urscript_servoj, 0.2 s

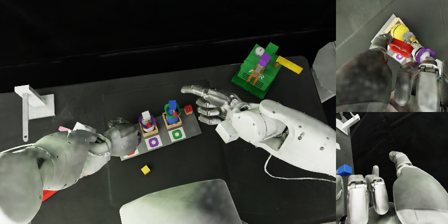R joints 71 -62 16 114 13 -30 -21, 480 -79 268, 34 94 5, -29 6 95, 38, tips -54 -71 200, -51 -117 200, -27 -76 100, -7 -79 93, 14 -82 84. L joints 136 -12 -81 107 -128 -30 -20, 436 119 111, 54 8 -84, 17 -99 2, 51, tips -51 66 198, -50 129 198, -26 77 98, -6 78 94, 16 80 88. Camera 170 25 1028, 32 -6 -94, -18 -98 0
servoj([1.2415, -1.0859, 0.2769, 1.9870, 0.2254, -0.5257, -0.3751]) # right
rq_move(153) # right
set_thumb([-0.054, -0.071, 0.200]) # right
set_index([-0.051, -0.117, 0.200]) # right
set_middle([-0.027, -0.076, 0.100]) # right
set_ring([-0.007, -0.079, 0.093]) # right
set_little([0.014, -0.082, 0.084]) # right
servoj([2.3806, -0.2041, -1.4195, 1.8695, -2.2346, -0.5275, -0.3446]) # left
rq_move(122) # left
set_thumb([-0.051, 0.066, 0.198]) # left
set_index([-0.050, 0.129, 0.198]) # left
set_middle([-0.026, 0.077, 0.098]) # left
set_ring([-0.006, 0.078, 0.094]) # left
set_little([0.016, 0.080, 0.088]) # left

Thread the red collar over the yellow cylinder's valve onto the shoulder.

rq_move(146) # right
set_little([0.014, -0.082, 0.085]) # right
servoj([2.3651, -0.1984, -1.4210, 1.8457, -2.2561, -0.5106, -0.3701]) # left
rq_move(242) # left
set_index([-0.050, 0.128, 0.198]) # left
set_middle([-0.026, 0.077, 0.099]) # left
